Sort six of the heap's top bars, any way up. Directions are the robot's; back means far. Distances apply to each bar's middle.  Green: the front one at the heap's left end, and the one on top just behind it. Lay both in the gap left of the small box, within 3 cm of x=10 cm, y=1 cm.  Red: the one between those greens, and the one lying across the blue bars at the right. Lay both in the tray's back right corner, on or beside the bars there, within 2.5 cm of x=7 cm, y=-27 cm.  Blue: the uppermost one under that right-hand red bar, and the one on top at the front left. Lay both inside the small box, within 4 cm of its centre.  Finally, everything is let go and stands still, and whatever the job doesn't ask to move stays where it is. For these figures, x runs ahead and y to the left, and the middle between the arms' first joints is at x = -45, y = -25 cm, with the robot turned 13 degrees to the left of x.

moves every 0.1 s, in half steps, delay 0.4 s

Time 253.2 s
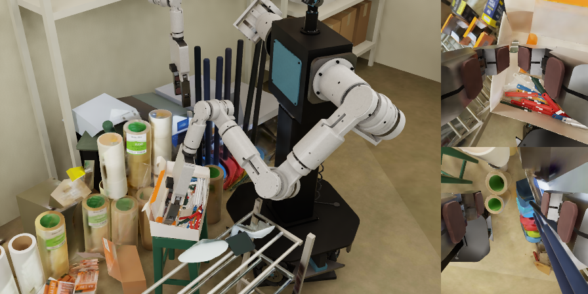C535 R461777745502600501468499595101e490645815 L456818590469594485490512599021e544750556

hold
hold
hold
L500500500500500500517
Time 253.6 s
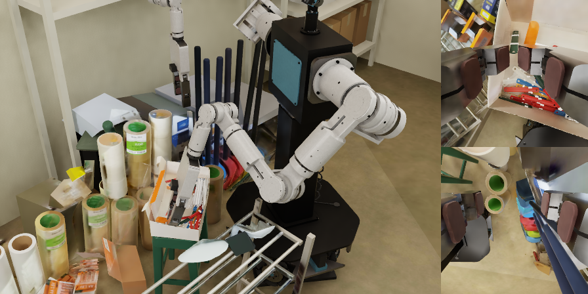C535 R461777745502600501468499595101e490645815 L459820591469594486490511599021e547755558

L500500500500500500517
L500496500500500500507
L500492500e506512517
L504472501e501506522
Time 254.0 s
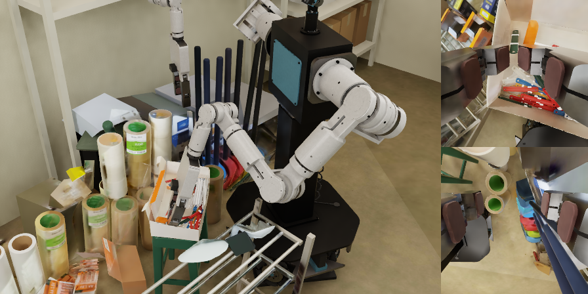C535 R461777745502600501468499595101e490645815 L459821591470594486490511599025e547755558

L508452507
L503468503
L499488504
hold
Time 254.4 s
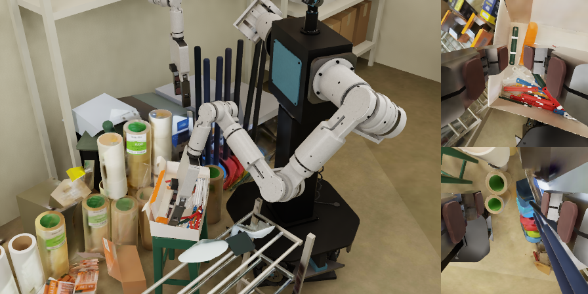C535 R461777745502600501468499595101e490645815 L460819591470594486490512599037e547756560

hold
hold
hold
L500500500500500500511
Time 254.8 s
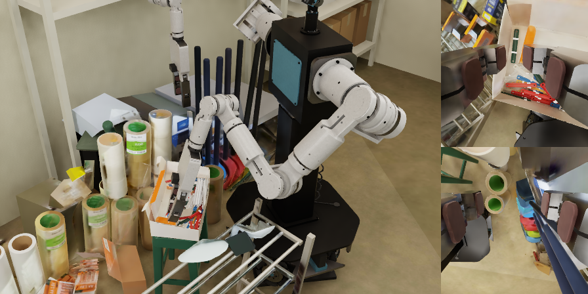C535 R461777745502600501468499595101e490645815 L460813591469594486490512599039e546754562

hold
hold
L501500498500500500511
L500500500
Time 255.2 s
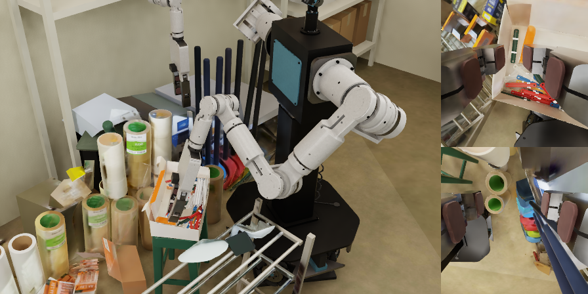C535 R461777745502600501468499595101e490645815 L460813591469594486490512599038e546754562

hold
L500500500500500500511
hold
hold
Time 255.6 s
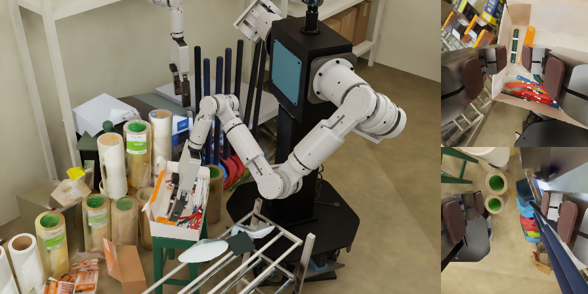C535 R461777745502600501468499595101e490645815 L460813591469594486490511599032e546754562

L500502500500500500512
hold
hold
L500498500500500500510
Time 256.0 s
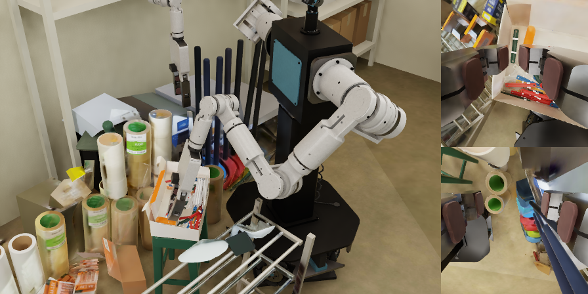C535 R461777745502600501468499595101e490645815 L460813591469594486490511599034e546754562

hold
hold
L500500500500500500512
hold
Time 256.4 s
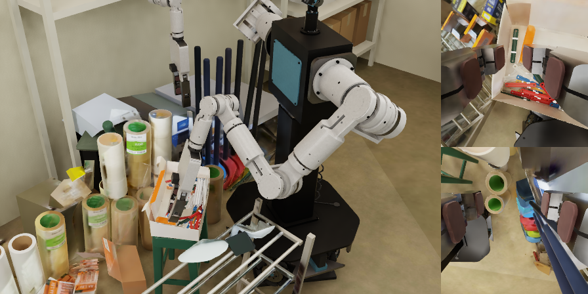C535 R461777745502600501468499595101e490645815 L460814591469594486490511599038e546754562

hold
L500500500500500500511
hold
hold
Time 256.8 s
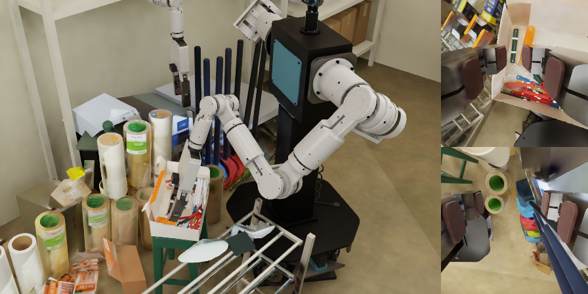C535 R461777745502600501468499595101e490645815 L460814591469594486490511599033e546754562

L500500500500500500511
hold
hold
L499500502502500501511
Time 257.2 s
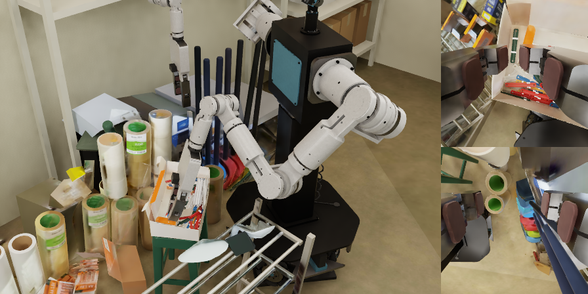C535 R461777745502600501468499595101e490645815 L460814591469594486490511599035e546754562

hold
hold
L501500498500500500511
hold
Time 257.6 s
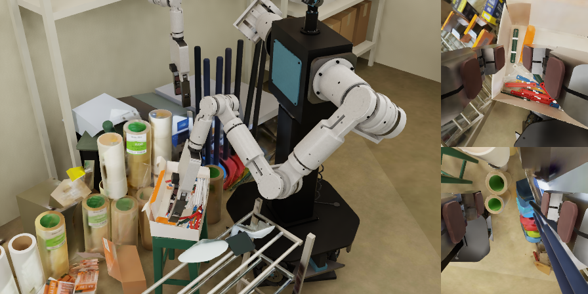C535 R461777745502600501468499595101e490645815 L460814591469594486490511599039e546754562

hold
L499500502500500500511
hold
hold
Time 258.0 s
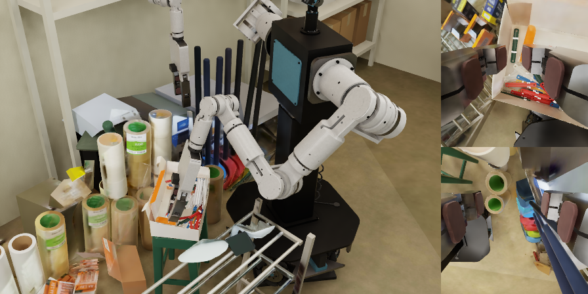C535 R461777745502600501468499595101e490645815 L460814591469594486490511599032e546755562

L500500500500500500511
hold
hold
L500500500500500500511
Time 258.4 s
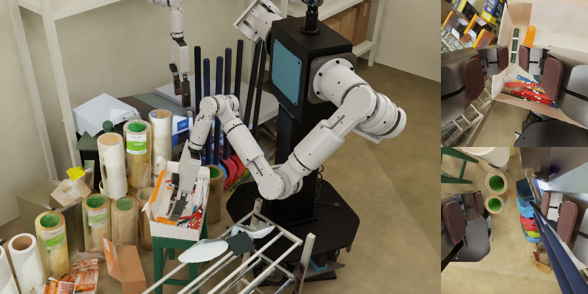C535 R461777745502600501468499595101e490645815 L460814591469594486490511599034e546755562

hold
hold
L500500500500500500512
hold
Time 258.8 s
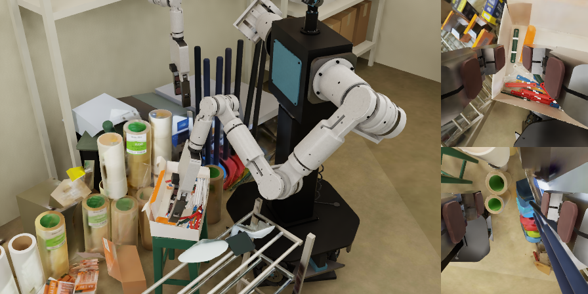C535 R461777745502600501468499595101e490645815 L460814591469594486490511599038e546755562

hold
L500500500500500500510
hold
hold
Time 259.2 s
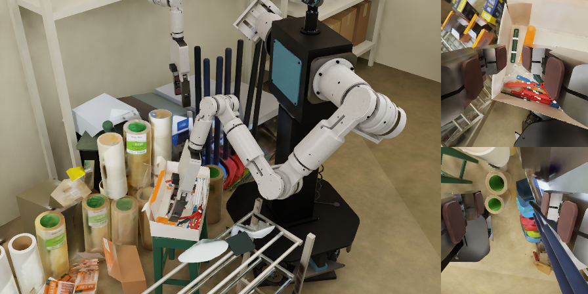C535 R461777745502600501468499595101e490645815 L460814591469594486490511599033e546755562

L500500500500500500512
hold
hold
L500500500500500500511
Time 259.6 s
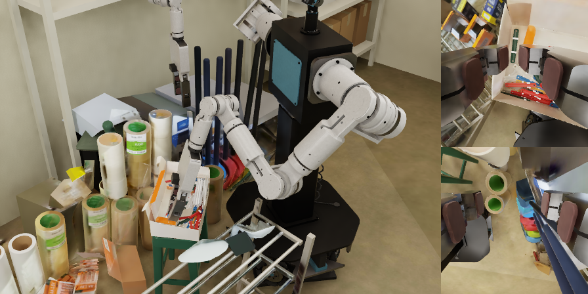C535 R461777745502600501468499595101e490645815 L460814591469594486490511599034e546755562

hold
hold
L500500500498500499511
hold
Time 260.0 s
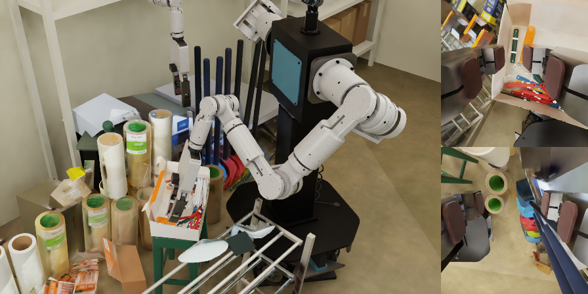C535 R461777745502600501468499595101e490645815 L460814591469594486490511599039e546755562

hold
L500500500502500501511
hold
hold
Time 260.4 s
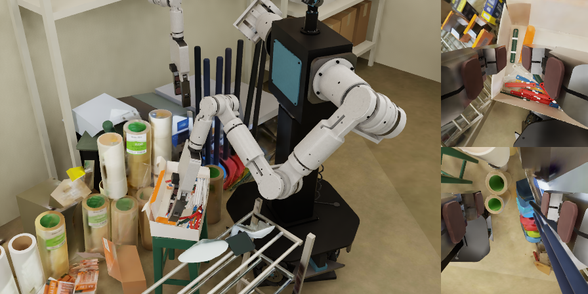C535 R461777745502600501468499595101e490645815 L460814591469594486490511599032e546755562

L500500500500500500511
hold
hold
L500500500500500500511
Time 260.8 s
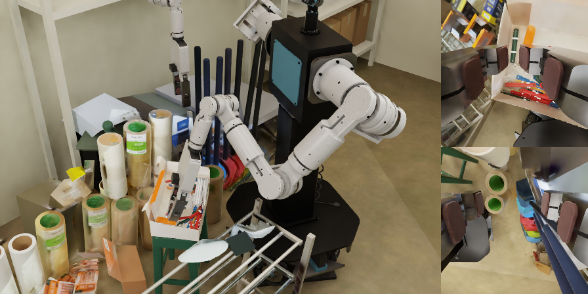C535 R461777745502600501468499595101e490645815 L460814591469594486490511599035e546755562

hold
hold
L500500500500500500511
hold
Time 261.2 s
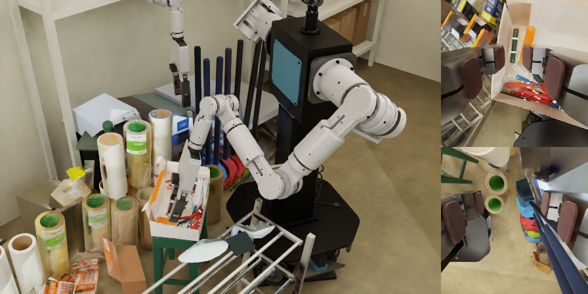C535 R461777745502600501468499595101e490645815 L460814591469594486490511599038e546755562

hold
L500500500500500500511
hold
hold
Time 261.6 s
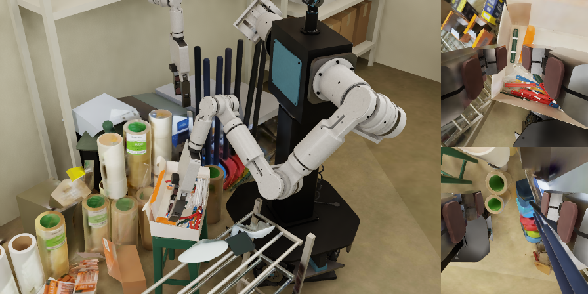C535 R461777745502600501468499595101e490645815 L460814591469594486490511599032e546755562

L500500500500500500512
R510498474499492504500
R520496450496484505500
R532494424495476507500 L500500500500500500511
